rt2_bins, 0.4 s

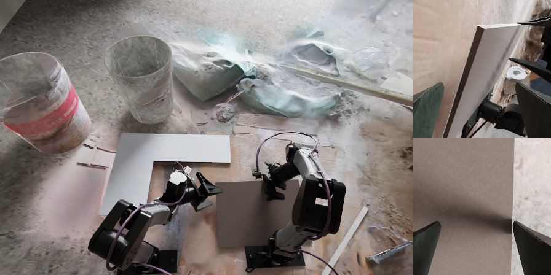R 239 -233 57, -6 57 -82, 99 -4 -10, 87. L 218 -20 55, 38 -80 -46, 21 -41 89, 86. Camera -98 35 950, 55 -4 -83, -5 -100 1

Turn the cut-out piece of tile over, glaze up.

0 128 128 128 128 128 128 0 128 128 128 128 128 128 0
